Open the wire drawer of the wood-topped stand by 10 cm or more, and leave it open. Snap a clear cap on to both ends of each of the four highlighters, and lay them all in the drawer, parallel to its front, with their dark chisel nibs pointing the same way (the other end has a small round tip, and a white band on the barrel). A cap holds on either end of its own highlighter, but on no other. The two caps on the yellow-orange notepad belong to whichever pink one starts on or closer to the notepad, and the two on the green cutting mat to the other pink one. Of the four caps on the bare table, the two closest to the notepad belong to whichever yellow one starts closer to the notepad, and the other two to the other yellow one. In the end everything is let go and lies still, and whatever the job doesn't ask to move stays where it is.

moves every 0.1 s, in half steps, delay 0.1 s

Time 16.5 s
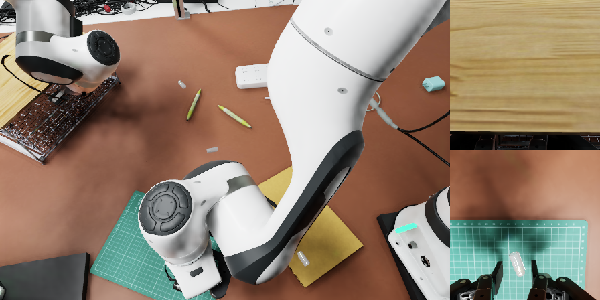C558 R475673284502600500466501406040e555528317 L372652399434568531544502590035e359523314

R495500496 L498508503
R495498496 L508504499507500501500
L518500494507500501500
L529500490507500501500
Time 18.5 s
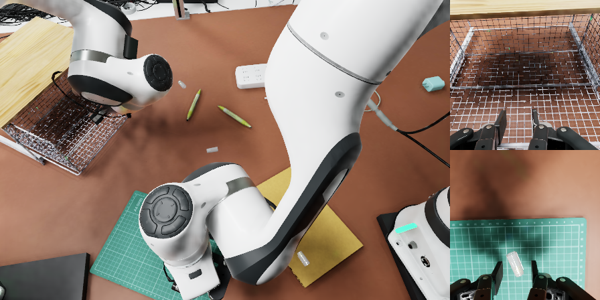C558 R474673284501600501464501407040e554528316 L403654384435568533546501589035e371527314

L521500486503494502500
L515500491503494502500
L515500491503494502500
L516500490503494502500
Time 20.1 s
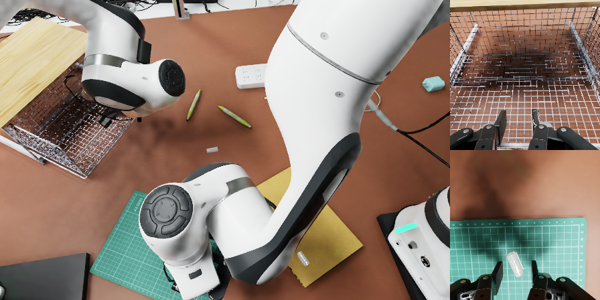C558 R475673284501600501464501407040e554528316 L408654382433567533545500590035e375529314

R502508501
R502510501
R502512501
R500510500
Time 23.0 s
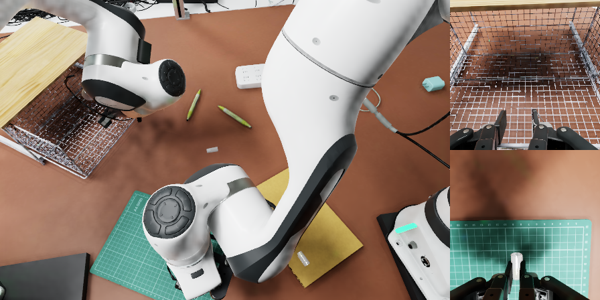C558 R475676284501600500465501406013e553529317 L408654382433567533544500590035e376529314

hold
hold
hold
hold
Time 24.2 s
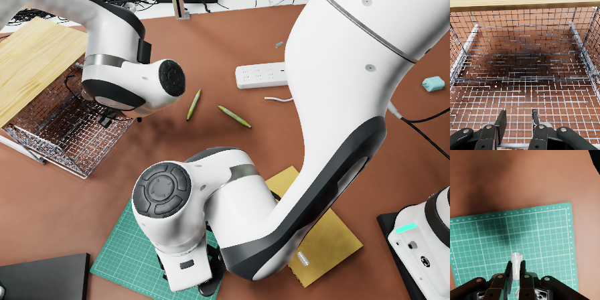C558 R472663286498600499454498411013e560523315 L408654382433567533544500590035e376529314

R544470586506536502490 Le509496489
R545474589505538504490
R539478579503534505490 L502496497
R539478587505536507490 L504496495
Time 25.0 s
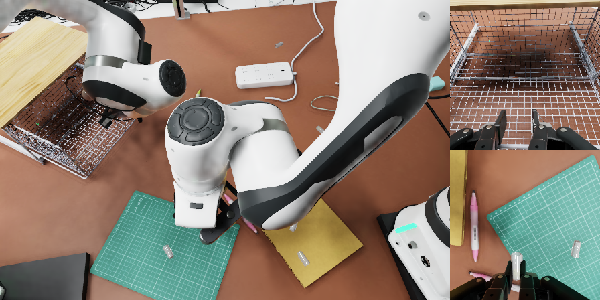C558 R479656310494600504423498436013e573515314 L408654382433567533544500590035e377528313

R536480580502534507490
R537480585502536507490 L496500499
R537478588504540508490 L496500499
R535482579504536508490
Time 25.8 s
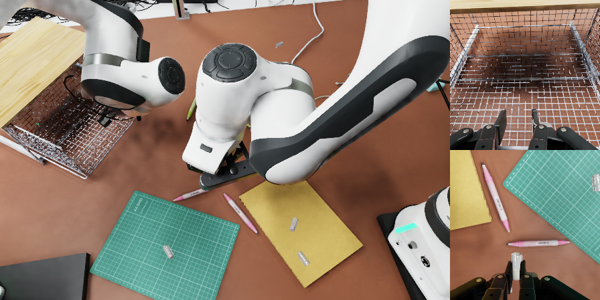C558 R485650334489599507405492469013e582511312 L408652382433567532544501590035e377527311

R538482584501538508490 L509422492503492487500
R534484576501536508490 L507424491504492485500
R534484576501536508490 L527444475505490481500
R534484576501536508490 L545468456504486475500
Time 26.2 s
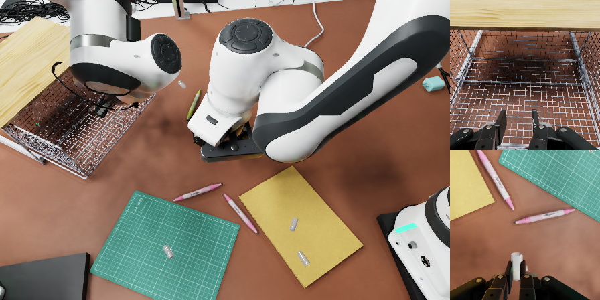C558 R488647346486599510402487487013e585510312 L410642381436571531541497591035e375522305

R533484574499534507490 L556490445504484472500
R533484577498534509490 L566506440505480471500
R535482579498536509490 L570516438505476471500
R535484579498536509490 L571520439505474471500
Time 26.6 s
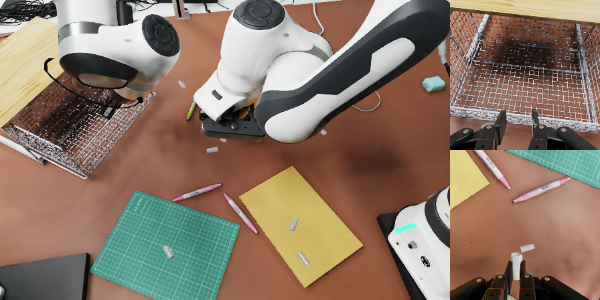C558 R491645357483598511402483505013e587509312 L419640374445579527534491594035e373519301

R535484579498536509490 L573522440505472471500
R532484579498536509490 L574522439505472471500
R530484578498536509490 L574520439504472472500e514498483
R528484578498534509490 L572520437504472472500e516498482
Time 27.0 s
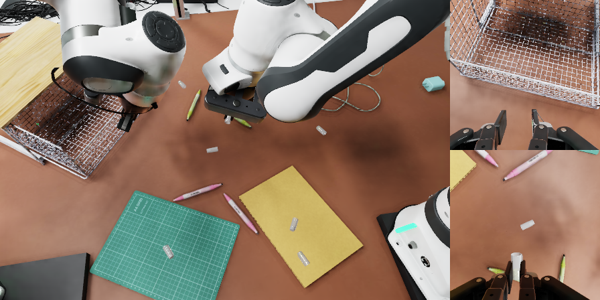C558 R495642367481597513405479521013e588509313 L429642366454586523523487596035e373519299

R525482578497534510490 L572518437503470474500
R523482577497534510490 L570518441503470474500
R520484572498532509490 L569518442500470474500
R519486566497528508490 L569520442500468474500
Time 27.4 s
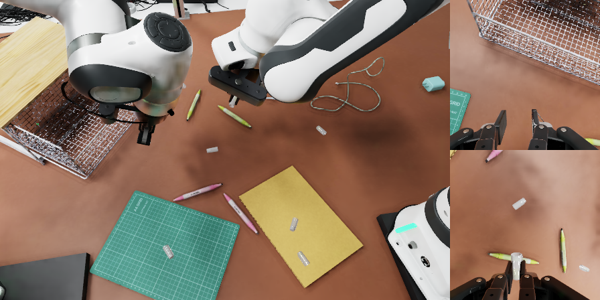C558 R498640378478596515411474538013e589509314 L442645357465592517509485598035e376518297

R516488561497526508490 L567520441500470477500
R513492554497522508490 L568520437499468479500
R513494548496518505490 L571522433497470478500
R511498541496516505490 L565524437498470480500
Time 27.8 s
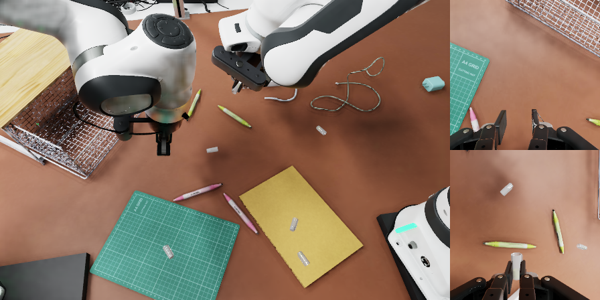C558 R501637386476596517419471550013e590509315 L453647349478597511494487599035e381518289

R508500535498514503490 L563528440495470481500
R506504531498510503490 L559532445495470483500
R504506524497508500490 L552534454496474486500
R502508520 L544538461496476492500
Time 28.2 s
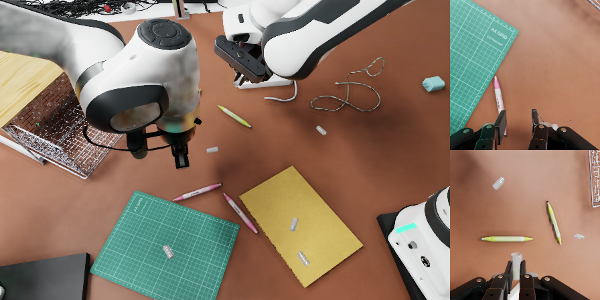C558 R502635391475595518424469557013e591509316 L466647338492600504478494597035e385518281

R500508516 L537540466497480495500
R500510513 L532538472498482496500
R501512511 L525536479498484499500
R501512511 L519536482499488502500
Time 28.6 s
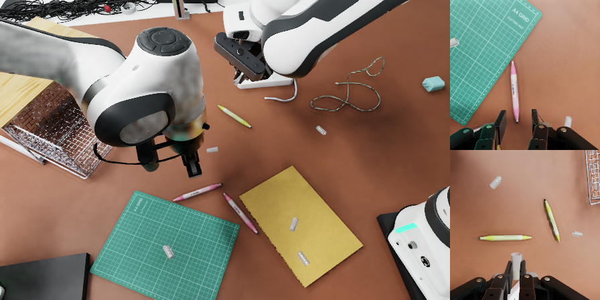C558 R502635392475595518425469558013e591509316 L472649333499600501469499595035e388519278

R503512510 L514538486499490502500
R502508507 L513538487500490503500e541526474
R500504503 L513540487500490503500e545526469
L511538489501494506500
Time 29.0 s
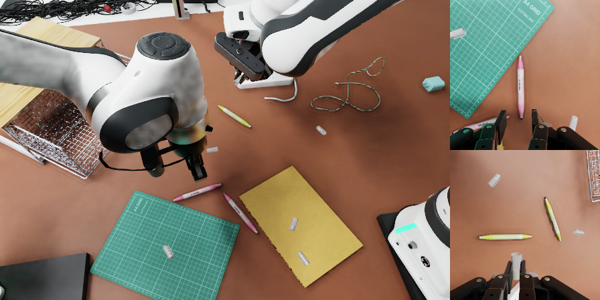C558 R502636393475595518425469559013e590509317 L475651332502600500464501593035e390520276

L509542492
R502498497 L505542497502502507500
R502498497 L503538502501502506500e540528475
L503532502501502506500e537526476
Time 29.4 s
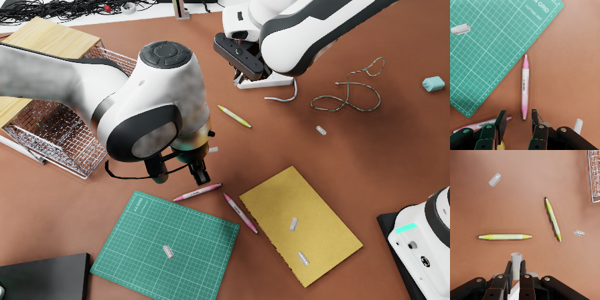C558 R502637393476595517425470558013e590510318 L476653330503600499462502592035e392521273

L503528500502504507500
L502526497501504508500
L502524497501504508500
L501524498501504508500
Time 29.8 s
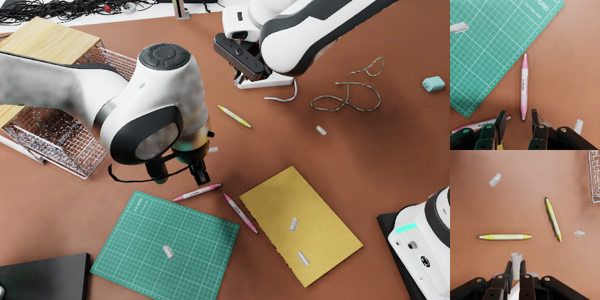C558 R502637393476595517424470558013e590510318 L476654330503600499461502592035e394522271

L501520498501504508500
L502514497501502506500
L501508498
hold
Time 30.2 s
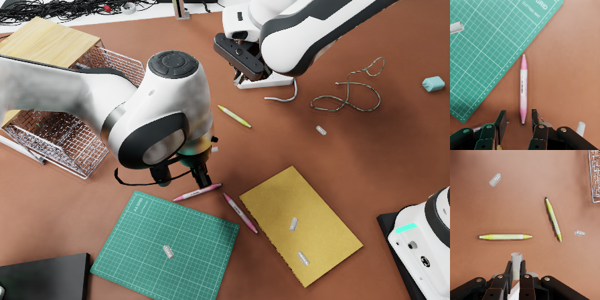C558 R502637393476595517424470558013e590510318 L476657330500600500463500593035e397524270

hold
L498496499
L498496499
L498496499
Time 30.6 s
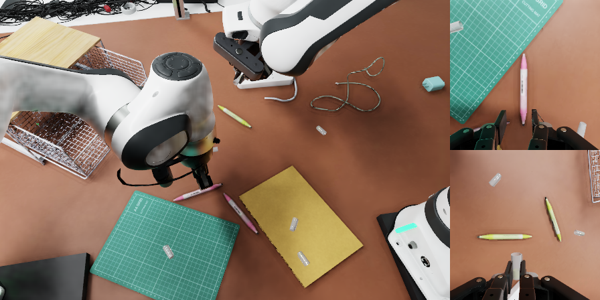C558 R502636393476595518424470558013e590510318 L476657330500600500463499593035e397525270

L497496498
L497496498
L497496498
L497496498
L497496498
L497496498
L497498498
L497498498
L497500498
L497502498
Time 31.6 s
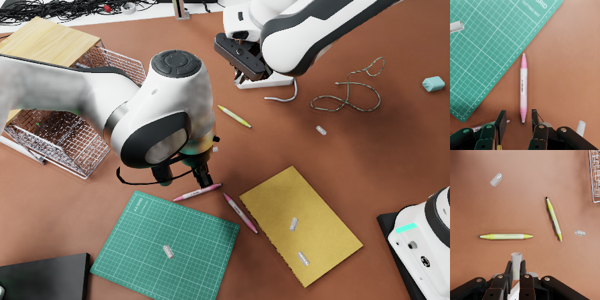C558 R502636393476595517424470558013e590509317 L476657331500600500463500593035e397525270

L497502498
hold
hold
hold
hold
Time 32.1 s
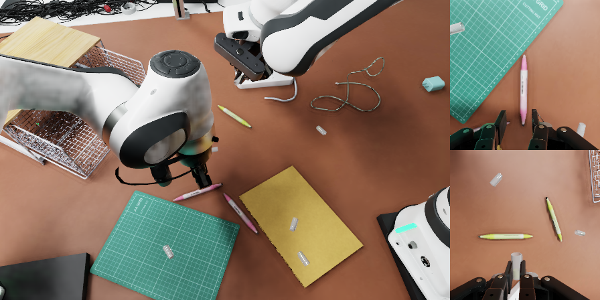C558 R502636393476595518424470558013e590509317 L476657330500600500463500593035e397524270

hold
L494518501
L487536500500502500500
L482552501
L485560503501504498500e532526485
L489562507501506498500e538532481
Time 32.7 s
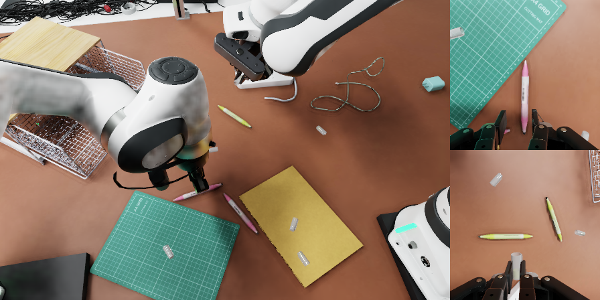C558 R502636393476595518424470558013e590509317 L473660329499600499462501593035e397525270

L497550510504508498500
L503544515507508498500
L506538518507506498500
L509534517505506497500
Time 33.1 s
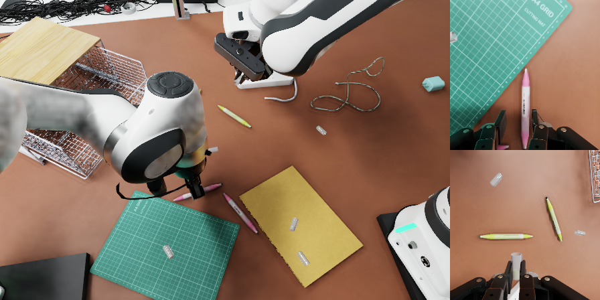C558 R502636393476595518424470558013e590509317 L471666328499600498463502593035e400527269

L508532516505506497500e534532476
L509530515504506498500e533532475
L510530516504506498500
L509530517506506499500
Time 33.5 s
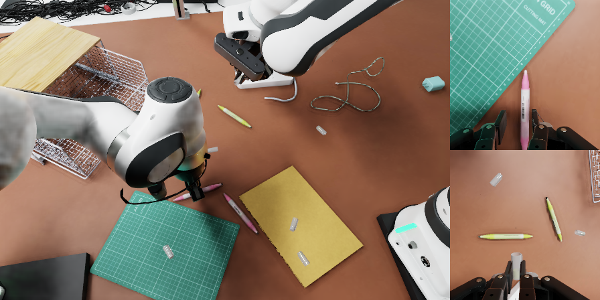C558 R502636393476595518424470558013e590509317 L471669328499600497463502593035e401529268

L512526520507506498500
L515520522507506498500
L517514521505506497500
L518512519505504497500
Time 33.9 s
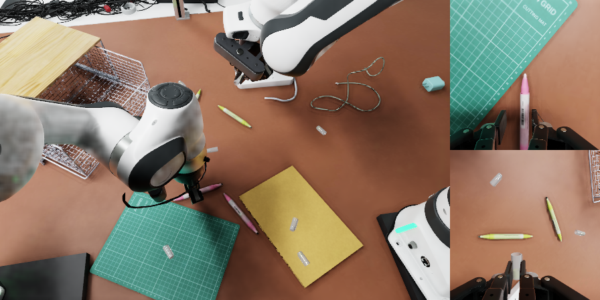C558 R502636393476595518424470558013e590509317 L470672327498600497463502593035e403530268

L518510519505504497500e521522481
L517510521505506497500
L514510518507506498500
L510508513506504499500
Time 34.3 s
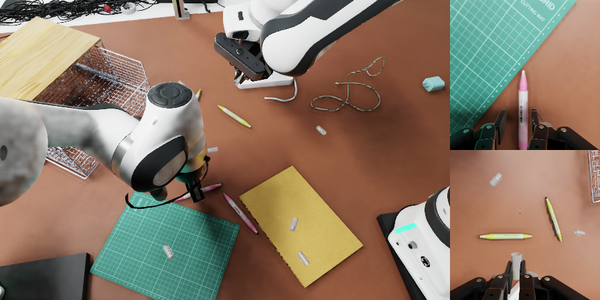C558 R502636393476595518424470558013e590509317 L471672329500600498464502593035e404531267

L507504508
L502500504
hold
L497496500
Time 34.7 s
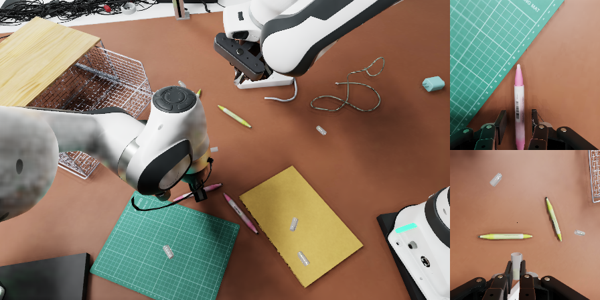C558 R502636393476595518424470558013e590509317 L472674330500600500465499594035e406533265

L497496498
L498498496
L498498493
L498498493
L498498493
L498498493
L498498493
L498498493
L498498493
L497498495
L497498495
L497498495
L498498496
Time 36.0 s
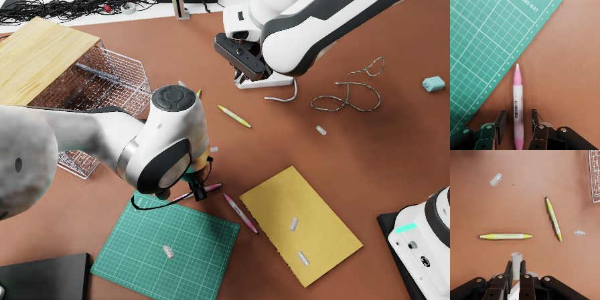C558 R502636393476595518424470558013e590509317 L472673330500600501465499594035e406533265

hold
hold
hold
hold
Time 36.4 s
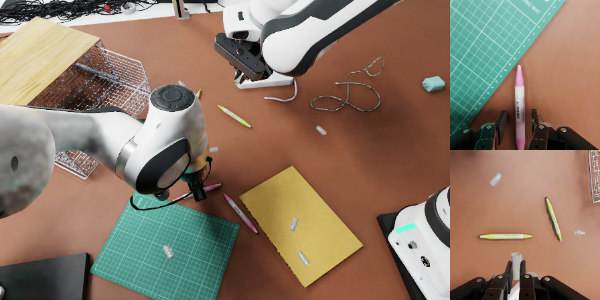C558 R502636393476595518424470558013e590509317 L472673330500600500465500594035e406533265

hold
L499506502
L499510502
L500512503
L502512504
L502514507
L502514507
L503514510e515516491
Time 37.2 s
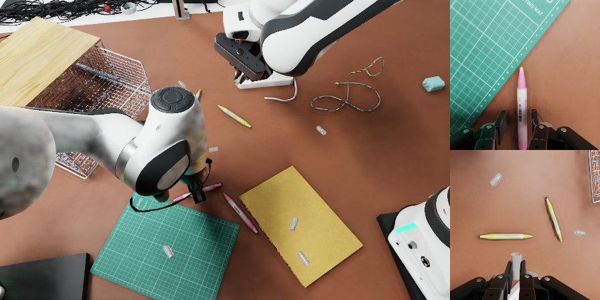C558 R502636393476595518424470558013e590509317 L472674329500600499465501594035e406533265

L503514510e516518490
L501514511
L500514513
L500514513
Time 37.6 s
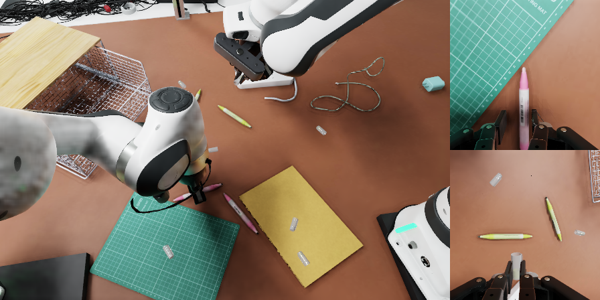C558 R502636393476595518424470558013e590509317 L472674328501600498464502593035e406533265

L502512514
L502512514
L502512514
L502514514
L503512512
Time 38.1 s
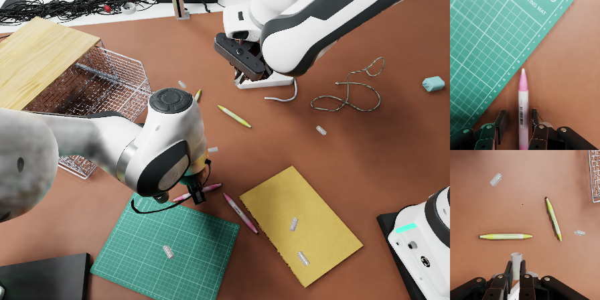C558 R502636393476595518424470558013e590509317 L471675328501600498465502593035e406534265

L506510512e516520482
L510506510e515518484
L510506510
L509506507
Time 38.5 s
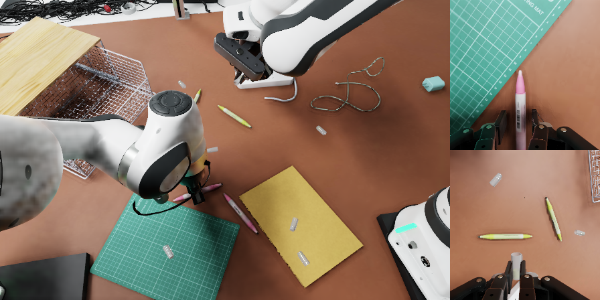C558 R502636393476595518425470558013e590509317 L471676329500600499465501594035e407535264

L508506509
L508504509
L508504509
L507504508
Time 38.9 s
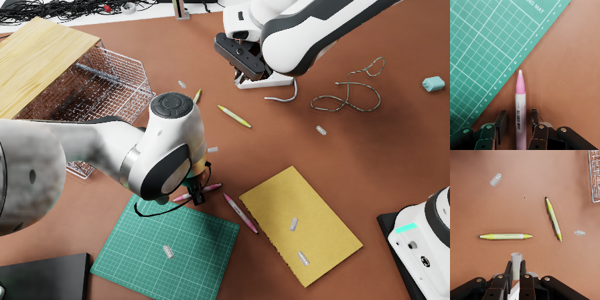C558 R502636393476595518425470558013e590509317 L471677329500600499465501594035e408536263

L507504508
L505506507
L503506505
L500500500
L500500500
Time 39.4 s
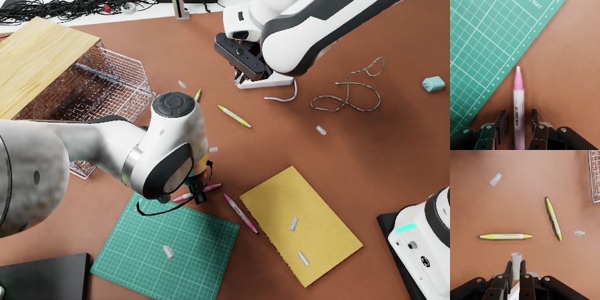C558 R502636393476595518425470558013e590509317 L472677330500600500465500594035e409536263

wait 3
L500496500
L499494502
L499494502500500500464
L499494502500500500464
L498494499500500500467
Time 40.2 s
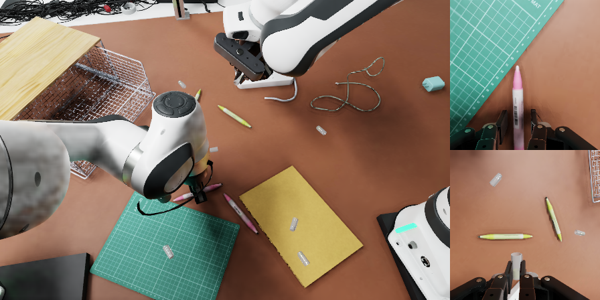C558 R502636393476595518425470558013e590509317 L472677330500600500465500594028e409537262

L498496499500500500477
L498496499500500500487
L498496499500500500488
L497496500500500500488
L498496499
L497496498
L497498498
L497498498
L497476498
L497456498
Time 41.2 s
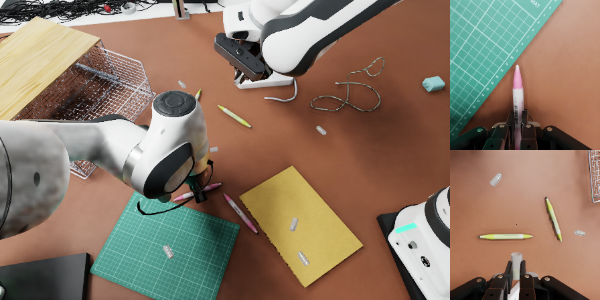C558 R502636393476595518425470558013e590509317 L472676330500600500465500594012e408536262

L497438498498512496490
L495428496496524492490
L490430497493536487490
L484434498492546484490
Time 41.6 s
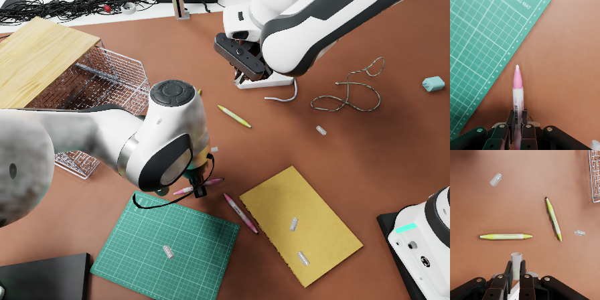C558 R502636393476595518425470558013e590509317 L473669331502600501472500596012e405533262

L480438502494550482490
L480440509496554479490
L479444517499554476490
L481446521500554474490
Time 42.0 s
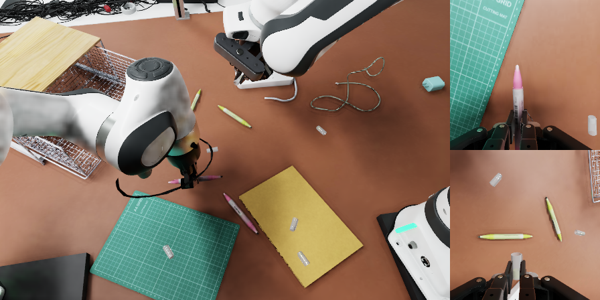C558 R502636393476595518425470558013e590509317 L472661333509600497497504600012e398526266

L481448521503554474490
L485448522503554474490
L487448520504554472490
L488448521505554471490
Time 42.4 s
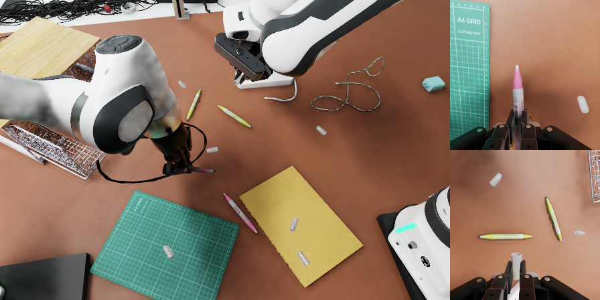C558 R502636393476595518425470558013e590509317 L468655337517598493524503597012e390520272

L490448523508552471490
L490448523509550469490
L490448523510550467490
L490448523512550469490
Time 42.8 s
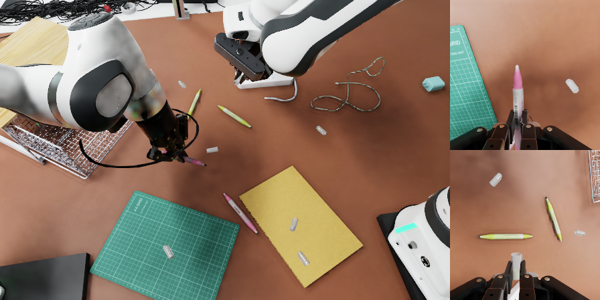C558 R502636393476595518425470558013e590509317 L465649341526596490550496587012e383516276

L489448524513550467490
L491448524515548468490
L490448523515548468490
L491446521515548468490
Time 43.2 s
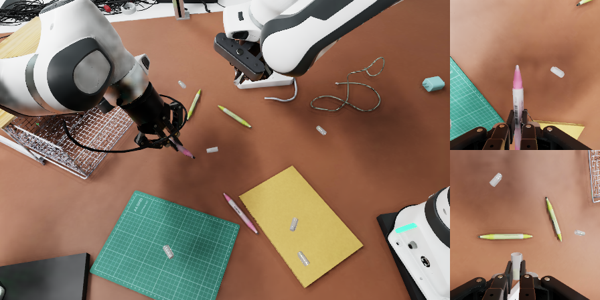C558 R502636393476595518425470558013e590509317 L463643346535593488569483571012e376513279

R483492502502496501490 L489446520515548468490
R468484505500490503490 L490446523516548470490
R441472510502484504490 L490446523518546468490
R423464513502480504490 L490448523518544468490
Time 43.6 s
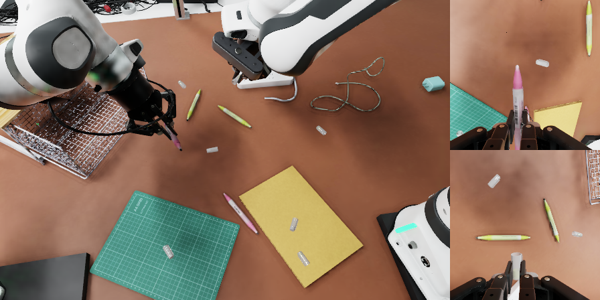C558 R501636393475595518424469558013e590509317 L461638349543589485580470552012e372512281

R434470512500482503490 L493458515513532474490
R432472512499480502490 L493460515513528477490
R429470513499478502490 L494462513515528478490
R420466514499476502490 L495462516515528478490
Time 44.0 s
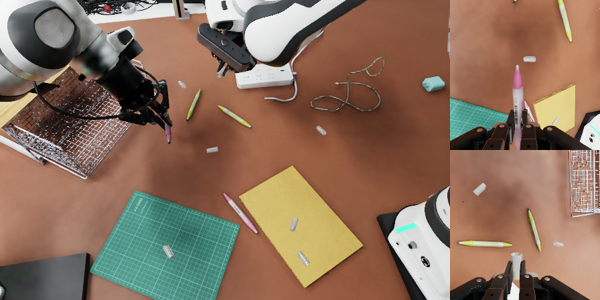C558 R490630395470594518421465550013e588511320 L459632353550585483584457531012e367511282

R415462514499476502490 L492460519514530476490
R409460515500474503490 L491456524517530472490
R420466514499478502490 L494458523515526474490
R423468510500478503490 L495452526518528474490
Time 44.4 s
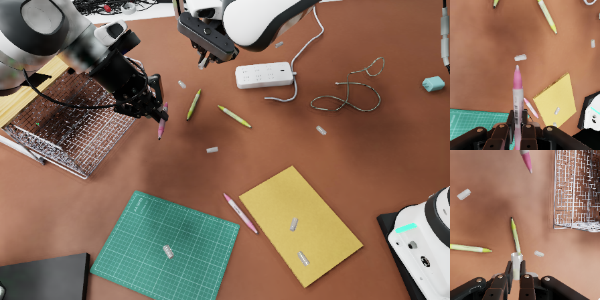C558 R478624397465592516417462540013e585512323 L457628355555581481583447514012e365510283

R428472507499478502490 L496452528520530475490
R441478504500482500490 L497456526519526476490
R452484490498484499490 L499456527519524476490
R463490479498488499490 L500460526516522477490
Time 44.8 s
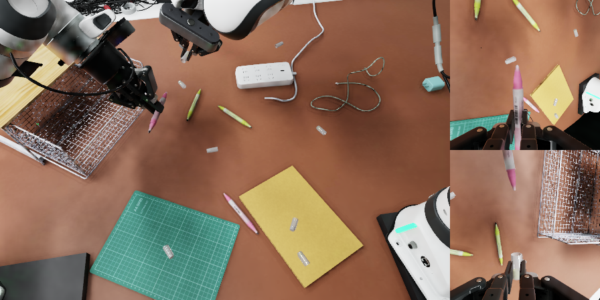C558 R468619397462591514415459533013e582514326 L455624357560577479579438497012e362510284

R474494472500490497490 L501462524515520478490
R483496476500492497490 L503468522512514482490
R489496479500494497490 L504472521511510486490
R495496483 L504476518509508489490
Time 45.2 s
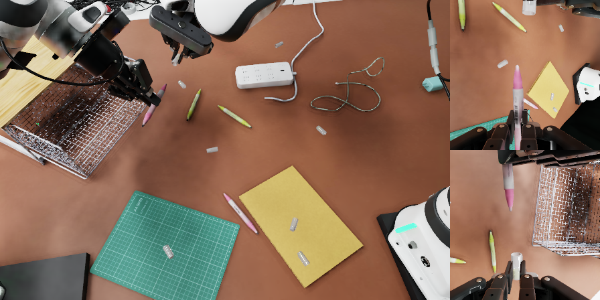C558 R463618394460591512414458530013e581515327 L453621359564574477572433485012e361510284

R497498485 L505476517509506489490
R498498483 L505476517506506489490
R501498486 L506478515505504491490
R501498486 L504480514503502492490
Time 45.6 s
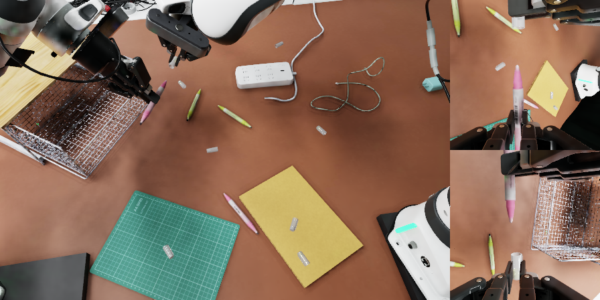C558 R462618391460591512414458528013e580515326 L453620360565573477570431480012e361510285

R502498484 L506484512502500494490
R504498488 L506486512502498494490
R507498491 L506486512502498494490
R509498495 L506486512502498494490
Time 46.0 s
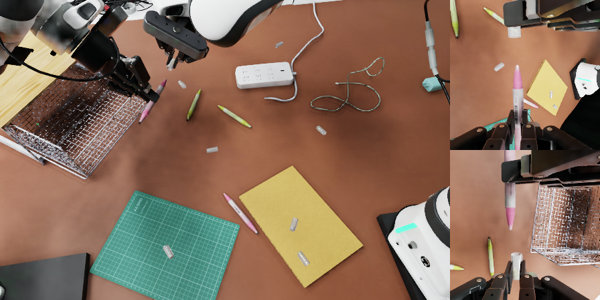C558 R461618390460591511413458528013e580515326 L453619360565572477569431478012e361510285

R510498497 L504488511
R510498497 L505490507
R510498497 L503494502
R510498497 L504498498
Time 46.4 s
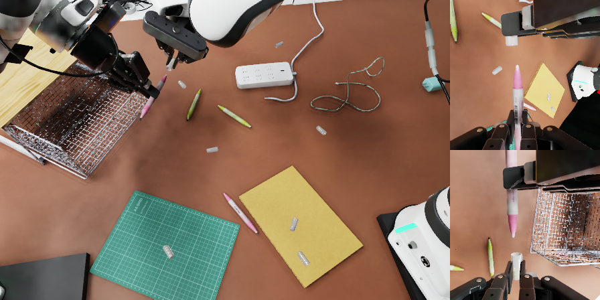C558 R460618389460591511414458528013e580515326 L453618362567571478568429478012e361510285

R510498497
R510498497
R508496496
R507496498
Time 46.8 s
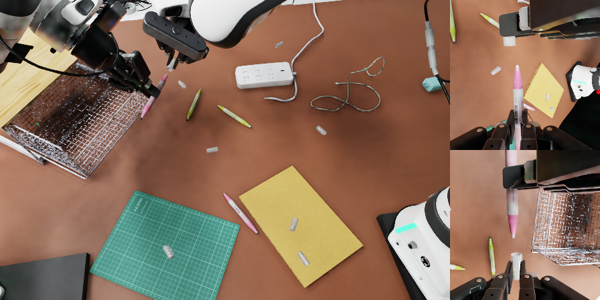C558 R461618389461591511413459528013e580515326 L454617362567571478567429478012e361510285

R507498498
R504500498
hold
hold
